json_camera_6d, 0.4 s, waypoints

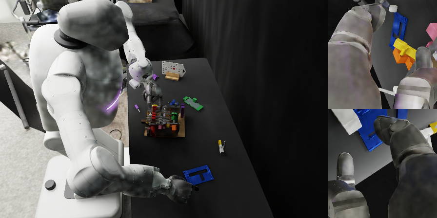R 106 340 1075, 29 25 92, -76 -53 38, 37, tips -49 -72 199, -45 -117 199, -24 -78 97, -5 -82 91, 16 -87 80. L -57 1 1209, -16 94 -31, 52 35 78, 48, tips -50 67 199, -48 124 199, -25 77 99, -5 79 94, 14 83 85. Camera 1058, 0 -69 -73
{"right": {"position": [0.106, 0.340, 1.075], "rotation": [-0.580, 0.814, -0.037, -0.762, -0.525, 0.378], "gripper": 0.037, "thumb": [-0.049, -0.072, 0.199], "index": [-0.045, -0.117, 0.199], "middle": [-0.024, -0.078, 0.097], "ring": [-0.005, -0.082, 0.091], "little": [0.016, -0.087, 0.080]}, "left": {"position": [-0.057, 0.001, 1.209], "rotation": [-0.837, 0.040, 0.545, 0.524, 0.347, 0.778], "gripper": 0.048, "thumb": [-0.050, 0.067, 0.199], "index": [-0.048, 0.124, 0.199], "middle": [-0.025, 0.077, 0.099], "ring": [-0.005, 0.079, 0.094], "little": [0.014, 0.083, 0.085]}}

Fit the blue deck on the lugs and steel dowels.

{"right": {"position": [0.105, 0.344, 1.084], "rotation": [-0.675, 0.717, 0.174, -0.556, -0.649, 0.520], "gripper": 0.039, "thumb": [-0.049, -0.073, 0.198], "index": [-0.045, -0.117, 0.199], "middle": [-0.024, -0.078, 0.097], "ring": [-0.005, -0.082, 0.091], "little": [0.016, -0.087, 0.080]}, "left": {"position": [-0.057, 0.001, 1.209], "rotation": [-0.837, 0.040, 0.546, 0.524, 0.346, 0.778], "gripper": 0.049, "thumb": [-0.050, 0.067, 0.199], "index": [-0.048, 0.124, 0.199], "middle": [-0.025, 0.077, 0.099], "ring": [-0.005, 0.079, 0.094], "little": [0.014, 0.083, 0.085]}}
